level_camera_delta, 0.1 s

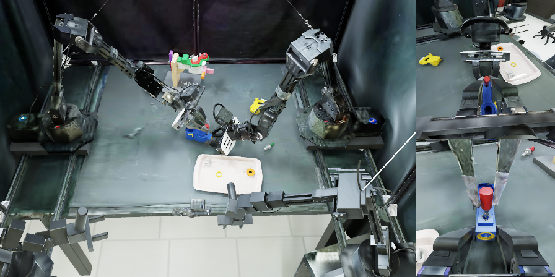R 11 998 848, -81 50 32, 37 0 93, 27. L -6 933 856, 80 50 -32, -37 0 -93, 12. Camera 1017, 0 76 65, 100 0 0

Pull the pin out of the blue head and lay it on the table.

R501502501500500500519 L501492496500499500488
